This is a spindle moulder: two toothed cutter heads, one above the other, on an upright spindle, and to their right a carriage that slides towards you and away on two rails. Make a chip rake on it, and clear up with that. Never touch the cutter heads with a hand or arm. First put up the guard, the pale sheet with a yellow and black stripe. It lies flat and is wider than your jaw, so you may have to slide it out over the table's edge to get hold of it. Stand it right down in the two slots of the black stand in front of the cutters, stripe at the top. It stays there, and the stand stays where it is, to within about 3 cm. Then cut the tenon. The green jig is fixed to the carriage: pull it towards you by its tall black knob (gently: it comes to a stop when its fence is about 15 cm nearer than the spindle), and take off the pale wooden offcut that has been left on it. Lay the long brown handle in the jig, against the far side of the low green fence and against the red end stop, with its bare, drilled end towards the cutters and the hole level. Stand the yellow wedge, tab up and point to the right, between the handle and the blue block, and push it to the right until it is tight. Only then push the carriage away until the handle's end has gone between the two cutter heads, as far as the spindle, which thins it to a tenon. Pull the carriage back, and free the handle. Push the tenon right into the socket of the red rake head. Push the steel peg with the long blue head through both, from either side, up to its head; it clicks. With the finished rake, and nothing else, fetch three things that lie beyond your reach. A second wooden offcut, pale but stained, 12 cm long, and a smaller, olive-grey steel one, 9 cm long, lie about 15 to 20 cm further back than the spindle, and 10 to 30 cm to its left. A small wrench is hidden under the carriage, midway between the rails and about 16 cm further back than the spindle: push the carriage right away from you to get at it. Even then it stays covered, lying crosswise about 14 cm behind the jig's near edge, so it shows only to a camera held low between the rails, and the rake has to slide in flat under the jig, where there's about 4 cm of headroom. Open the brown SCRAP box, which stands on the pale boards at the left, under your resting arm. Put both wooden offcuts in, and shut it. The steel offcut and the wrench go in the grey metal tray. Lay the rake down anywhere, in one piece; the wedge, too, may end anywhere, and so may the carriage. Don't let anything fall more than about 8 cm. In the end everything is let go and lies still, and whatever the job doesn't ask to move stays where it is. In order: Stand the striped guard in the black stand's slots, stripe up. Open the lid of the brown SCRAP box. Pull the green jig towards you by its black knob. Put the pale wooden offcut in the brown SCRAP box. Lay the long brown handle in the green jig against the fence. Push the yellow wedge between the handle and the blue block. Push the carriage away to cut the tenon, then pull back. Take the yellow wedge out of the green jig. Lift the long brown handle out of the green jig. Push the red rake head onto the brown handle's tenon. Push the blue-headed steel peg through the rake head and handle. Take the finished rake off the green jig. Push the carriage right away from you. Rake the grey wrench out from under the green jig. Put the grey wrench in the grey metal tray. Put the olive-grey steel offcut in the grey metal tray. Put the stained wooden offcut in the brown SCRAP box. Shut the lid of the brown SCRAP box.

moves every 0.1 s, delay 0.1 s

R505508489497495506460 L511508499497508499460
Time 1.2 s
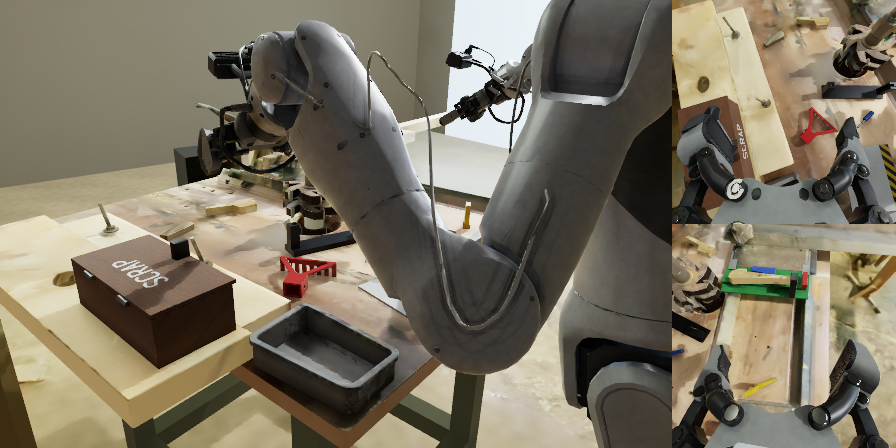C522 R567550548435557550559497580121e672563505 L464546440458556571587501550121e530558345

R511516478494490511460 L523515499495515499460
R517525473491489511460e543511448 L525519497493516499472e499481472
R518525473490490512460e539508444 L526520496493517498491e496474468
R519525474491490512462 L526522495492517499500
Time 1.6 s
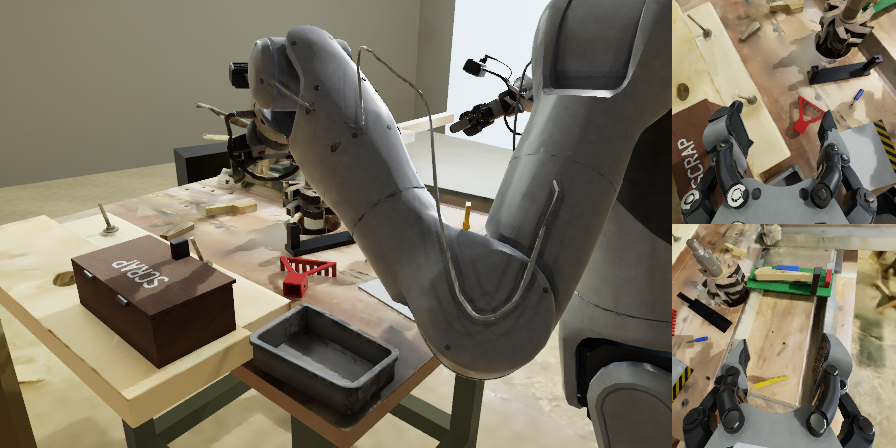C522 R571556538418547533543513589064e683566490 L475552440477563575596503527080e530553339

R519525474491490512477 L525522496492517499500
R518525474490491511491 L526521497493517498500e493477482
R518526475489491510500 L525520496493517498500e491473481
R512517486493495506500 L515514495494510499500
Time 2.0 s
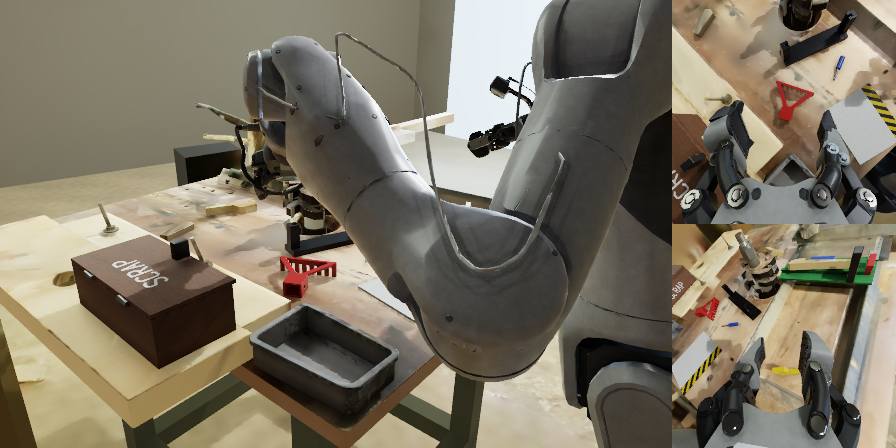C522 R577564526407534512523530592041e692566471 L486560439497570571600503501080e528546333

R511516486493498504500 L513513496496509500500
R511514475492495507500 L519516496495513500500
R511515480493497505500 L516514497496510499500e493481492
R511515480492498504500 L513512496496510500500e492479491
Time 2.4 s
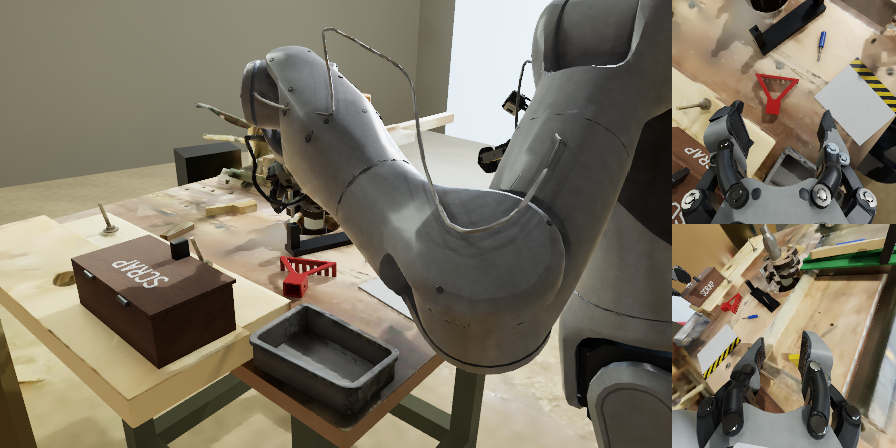C522 R581569519404528505516540590041e696563460 L492565438507573568599503487080e525541330

R511514472490497505500 L516516493494513501500
R510515475491499504500 L515515495495511500500
R510514473491500503500 L514513495496510501500
R510514469489500502500 L515513494496511501500
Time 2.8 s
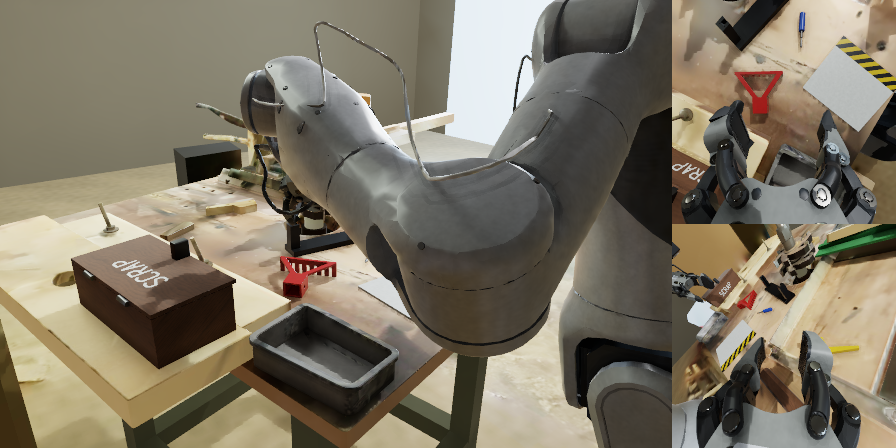C522 R584574508402522499510551586041e698559450 L498571436517578561595503470080e523535329

R510513468489500502500 L515513494496511501500e493486498
R509511467490500502500 L513513494496511501500e492486498
R509511466489501501500 L512515492495511502500
R509511465488502501500 L513515493496511502500
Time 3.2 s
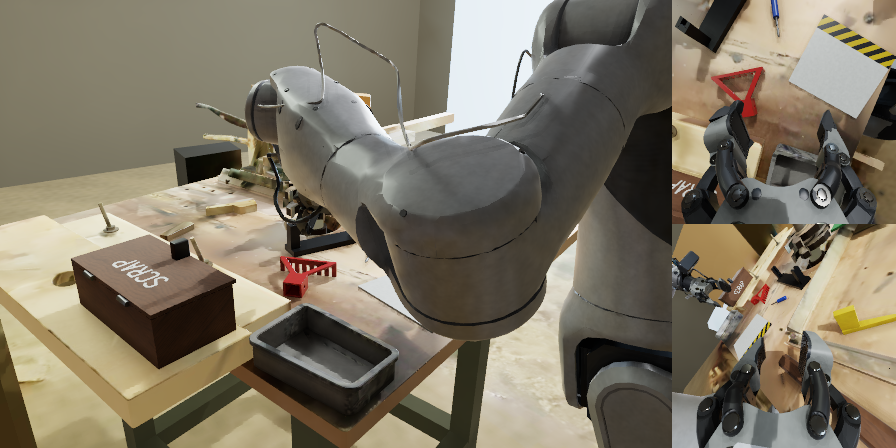C522 R588579495402519496509563577041e700553439 L504577433525582552589502455080e521532328

R506507477492501501500 L508509496498507501500
R507507477493501500500 L508508495498507501500e495490500
R508508471491502501500 L510511493497510502500e493488500
R509511466488502501500 L512515491496512503500
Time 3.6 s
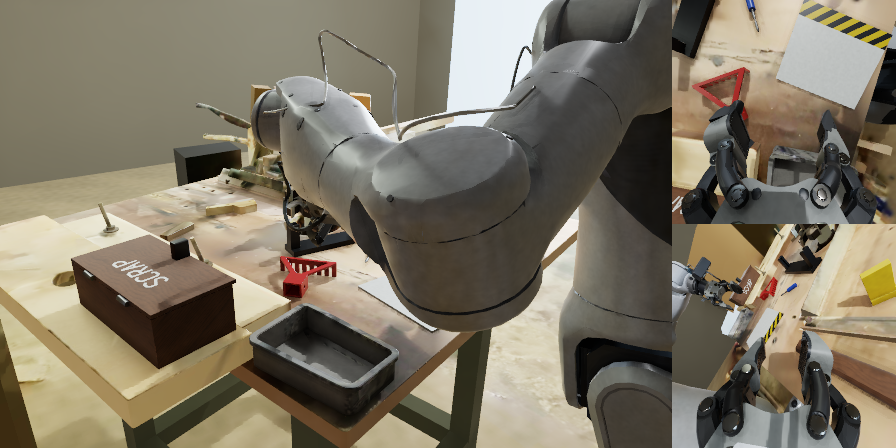C522 R591582484402517495509572569041e701546430 L508581430529584546582502443080e519530329

R506508477492501500500 L509509495497507502500
R507509477492501499500 L509508496498507501500
R508509471490502500500e505478489 L511511494497510502500e485468501
R510512467489502500500e506476490 L511514490496511502500
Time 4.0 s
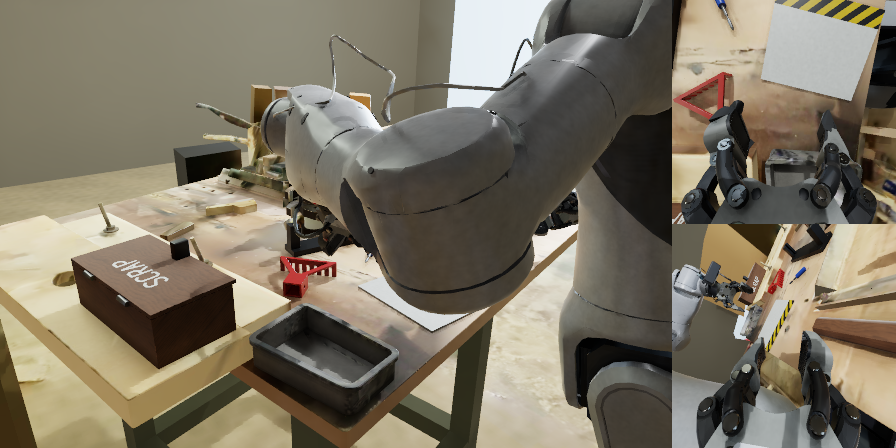C522 R593585474401516496510580559041e701539424 L513585429533586539574502433080e516525329

R508510475492500500500 L507510492497508502500
R506508480494501500500 L506508494497506502500
R505506482494501500500 L507507496498506501500
R505506483494501500500e506489501 L506506496498506501500
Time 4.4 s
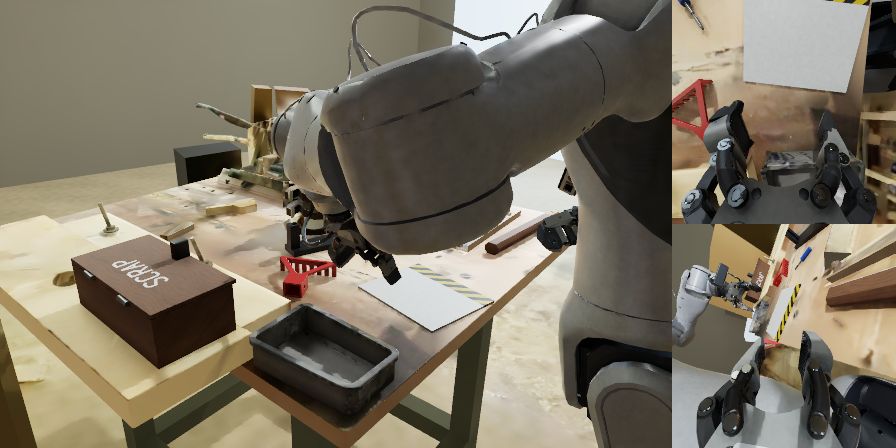C522 R596588465401515495510585551041e702533421 L516589426535588532567501425080e512517331

R504504486495501500500e508491505 L503504496498504502500
R504505486496499500500 L502503498499503501500
R503504490497500500500 L503503498499503501500
R502503492 L501502498499503501500
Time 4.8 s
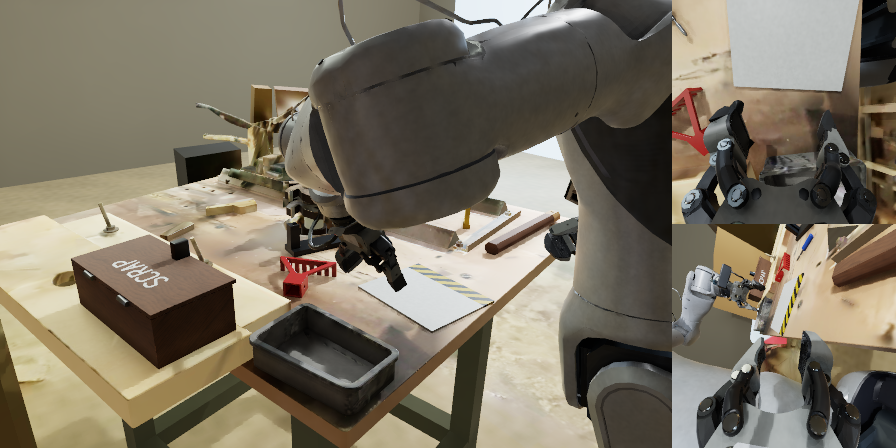C522 R597589460401514495510588546041e704530422 L518591425535589529563500422080e510514332

R502503493498500500500e507496507 L501502498
R502503494497500500500e510496511 L501502498499502501500
R503503492 L501502498
R502503493498500500500 L502502499500502500500
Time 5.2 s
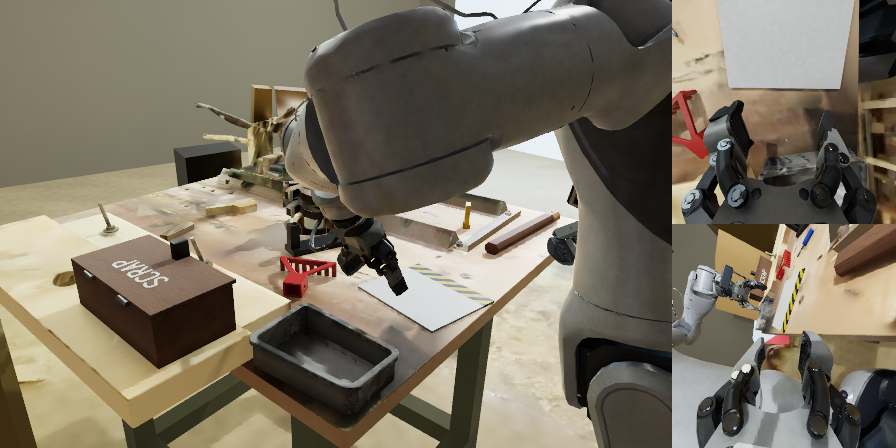C522 R598590458401514495510589544041e705529423 L518592424535590527561500420080e510513333

R502502495 L502501500
R501501498e506497508
Re507498508
R501501497
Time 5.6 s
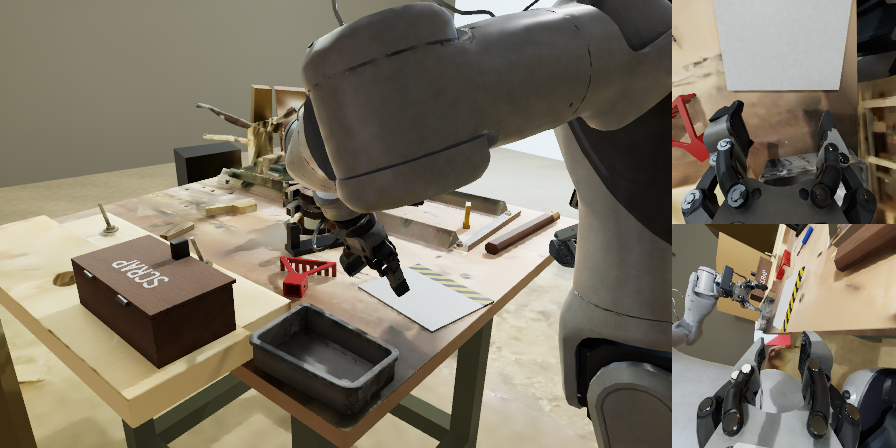C522 R598590457401513495510590543041e706528424 L519592424536590527559500420080e509513333

hold
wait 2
L499515500
L499530501
L502526500499501499500
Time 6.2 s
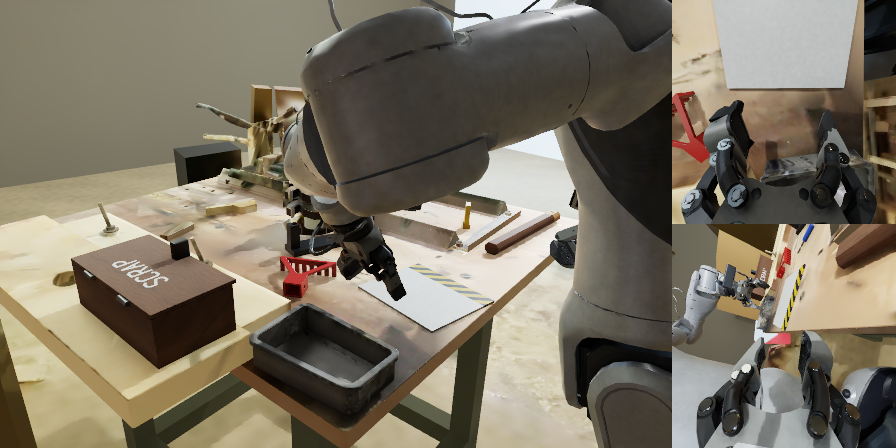C522 R598591457401514495510590543041e707528425 L518598424535590527559501420080e509514334

L503518500
L501516501
L502515500
L502512500
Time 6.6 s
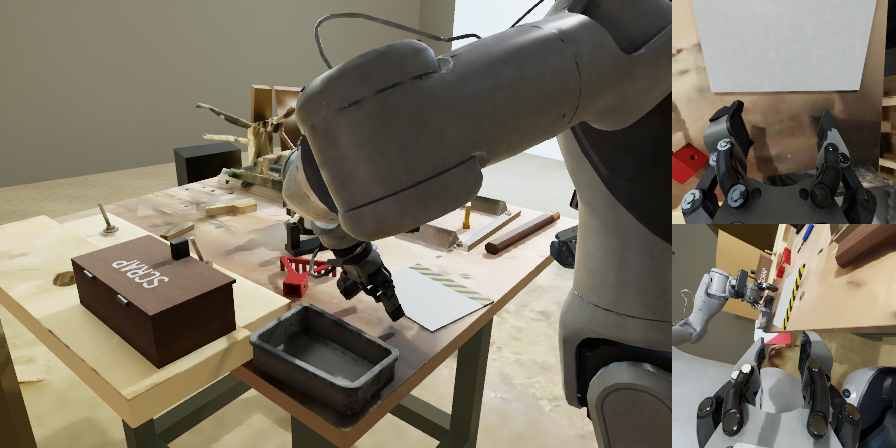C522 R598591457401514495510590543041e707528425 L518605424535590526559500419080e508518336

L512506505e497501505
L521503510e495501507
L527501511
L527501511500502500500
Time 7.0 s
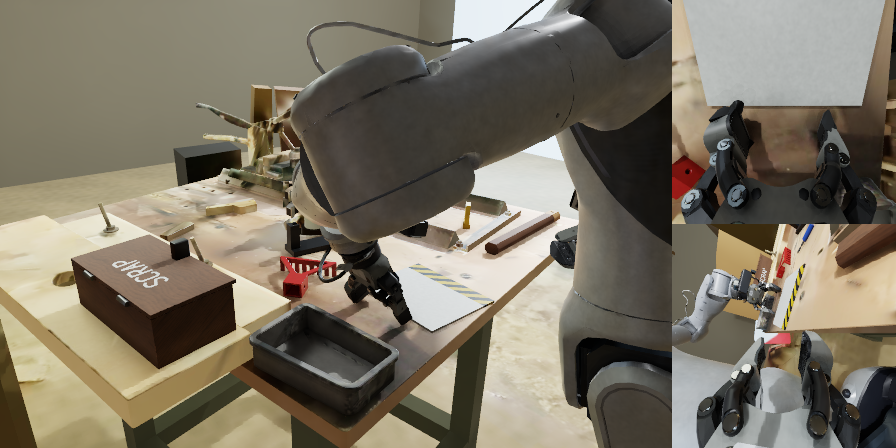C522 R598591457401514495510590543041e707528425 L523606428535590526559500420080e507520338

L528501511
L528501511
L527501511500502499500
L527502511
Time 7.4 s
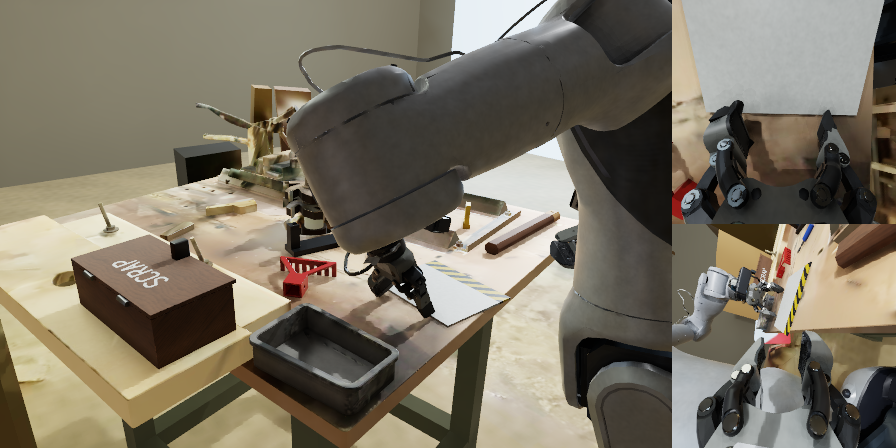C522 R598591457401514495510590543041e707528425 L533606432535590525558501419080e506524342

L527501511
L527502511
L525502510500502499500
L521502508
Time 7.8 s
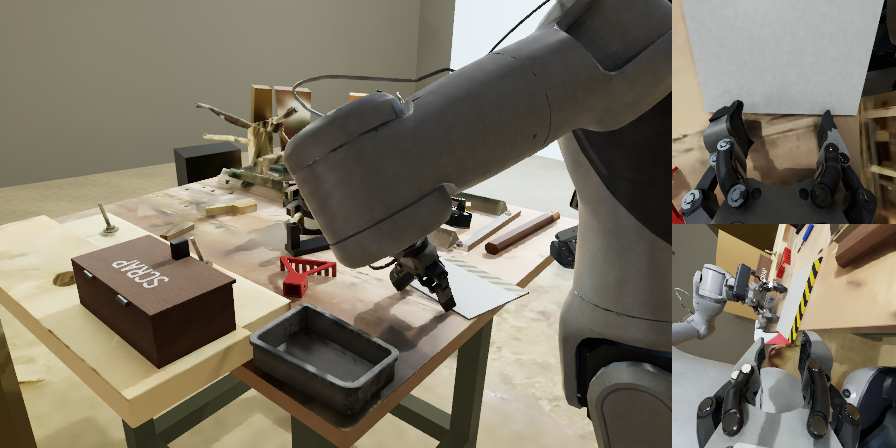C522 R598591457401514495510590543041e707528425 L543606437536590526557501418080e506528346

L517502505
L511501502e497501507
L510502501e497500507
L510502502
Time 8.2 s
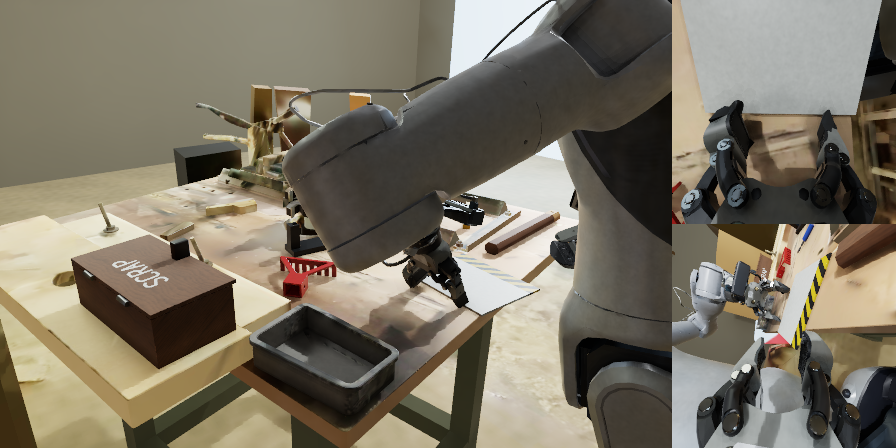C522 R598591457401514495510590543041e707528425 L547606439536590526557501418080e505530349

L510502502
L509502502
L508502501
L508502501499501500500
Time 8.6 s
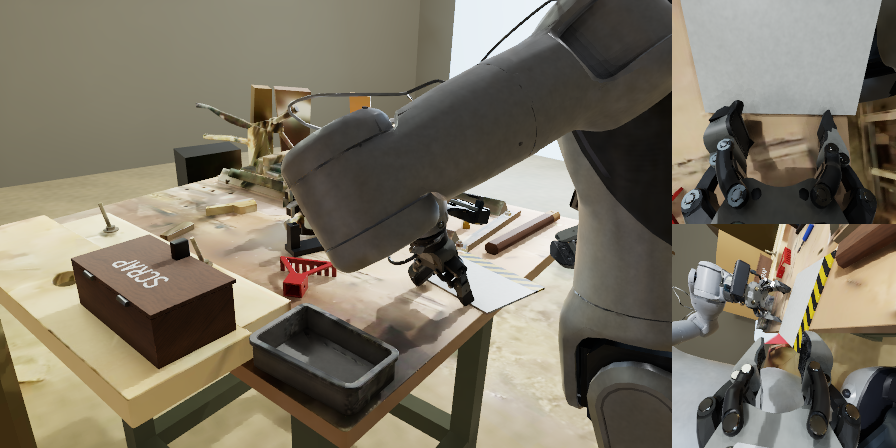C522 R598591457401514495510590543041e707528425 L550606441536590526557501418080e505531351

L508502501
L507502501
L504502499
L503502499
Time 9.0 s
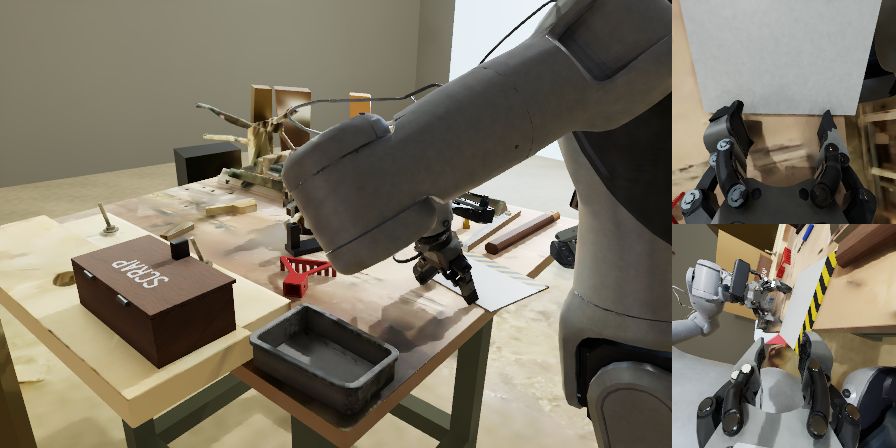C522 R598591457401514495510590543041e707529426 L551606441536590525556501417080e505533352

L502502498
L502502498
L502502498
L502502498
L502502498
L502502498
L502502498
L502502498
L502502498
L502502498
L502502498
R499507499492501502500 L506502500
R498514498484502504500 L510502502
R498517497485502503500 L499491498
R498515497487501503500 L486480492
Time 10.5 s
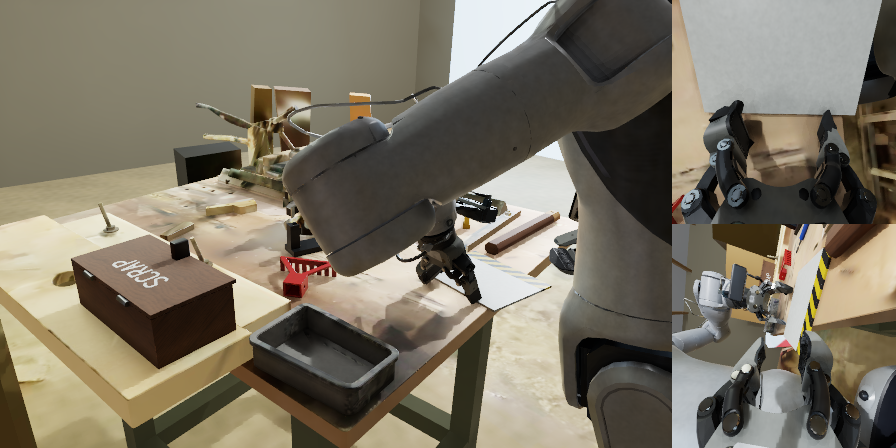C522 R598595456400509496507596527041e708533430 L553605441537590524556499417080e504531352

R498513498488501503500e504515520 L476475494502499500500
R498515498487502504500e503518522 L477479499506494499475
R498517497484502505500 L477484500509490497475
R493519493488501503500 L479489499510488496485
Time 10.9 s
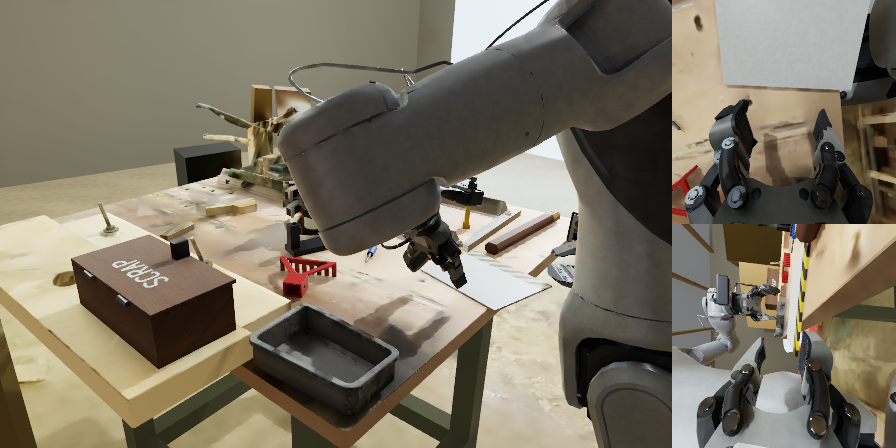C522 R598601456400502499502600506041e708539436 L544596440537586533562504421057e505523344

R488520490493500502500 L480492499510486496500
R483511489496500501500 L482492499510487496500
R479504488 L481492499511487496500
R478499488 L481492499511487496500
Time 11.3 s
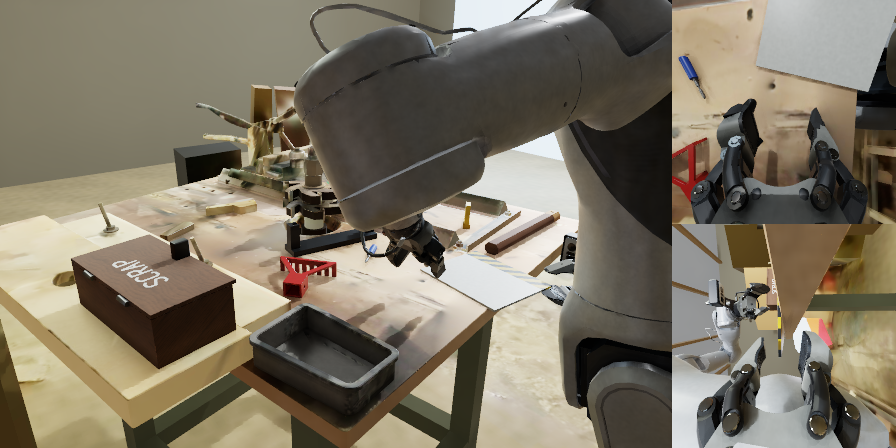C522 R592606450400501497501600500041e705546436 L535592441534577555576511437056e509514334

R478499489 L482493498510487496500
R486499494500501501460 L482494498510487495500
R494498499500501501460 L482494498510487495500
R499499501500501500473 L481495498510487495500
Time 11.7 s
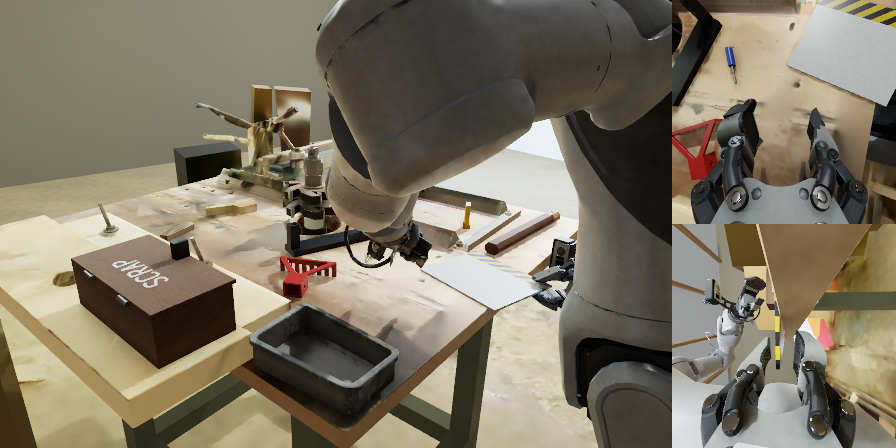C522 R587606447400500498500600500008e702548433 L527588442526564572588515455056e513506328

R499501501500501500493 L482494498510487495500
R500503501e502501505 L482494498510486495500
R500503501e503501506 L483494499510487495500
R500503501 L483494499510487495500
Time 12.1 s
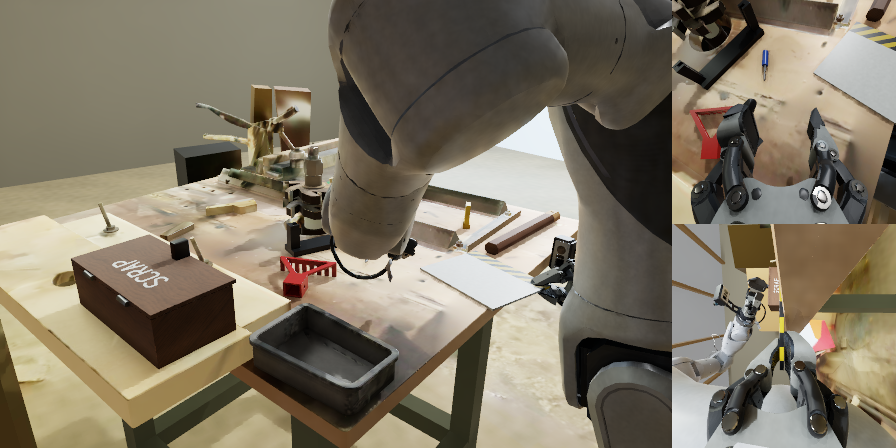C522 R586605447400499499499600500004e702548433 L519584442515549586596514476056e515503326

R500503501 L482494499511487495500
R499488502 L485495498509489496500
R498477503 L488497498507491497500
R498471502 L491497500506493497500
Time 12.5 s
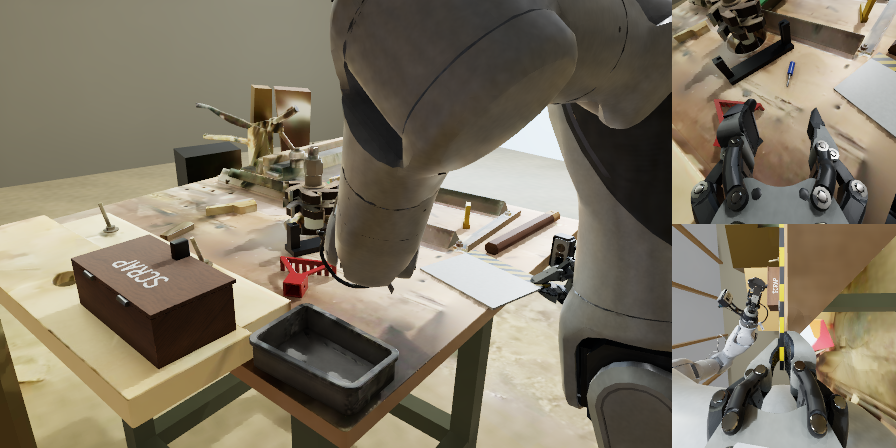C522 R586601448400501499501600499004e703546434 L512581442502536593599511494056e515503326

R498479502 L495499500504495497500
R499489501 L492497500506493497500
R500496501 L489495500507492497500
R500498501 L490497500506493497500
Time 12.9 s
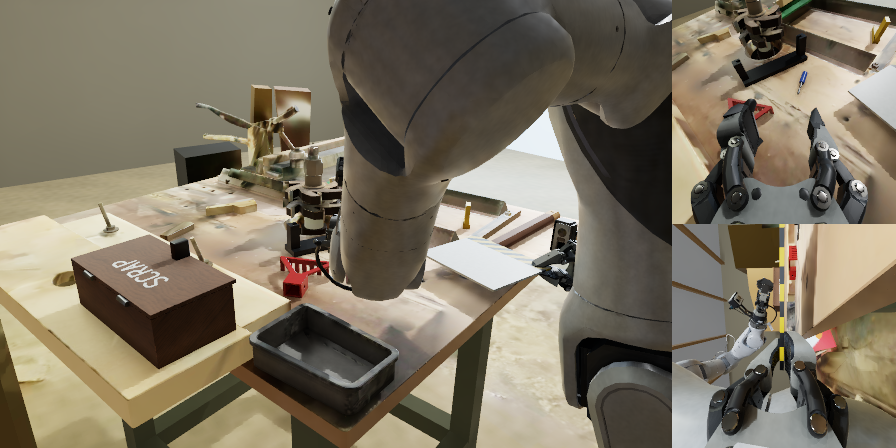C522 R586596448400501499501600499004e705543433 L508579442493528596600507505056e515504326

R499498501 L495499501504496498500
R499498501e502501506 L497500500503496498500
R499498501e503501506 L495498500503495498500
R499498501 L496498500503496498500
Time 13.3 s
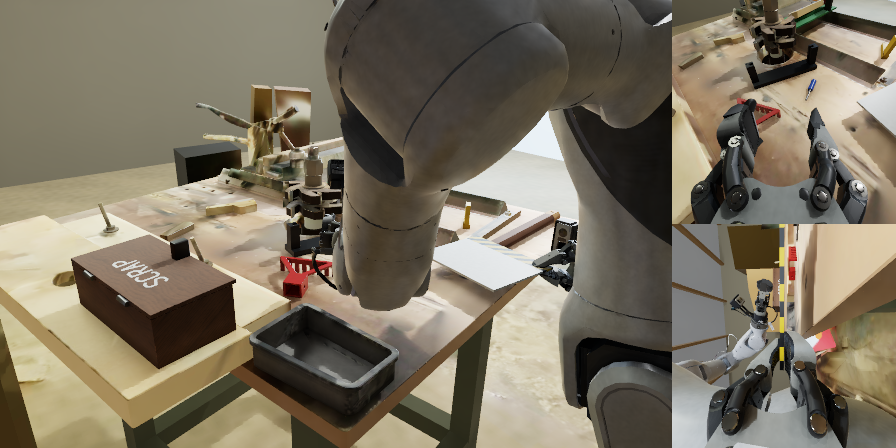C522 R586597448400501499501600499004e706542434 L505578442487523596599504513056e514505327

R498498502 L497498501504497499500
R498498502 L496498501504496499500
R498498501 L496499500503496498500
R499498501 L498499500502498498500
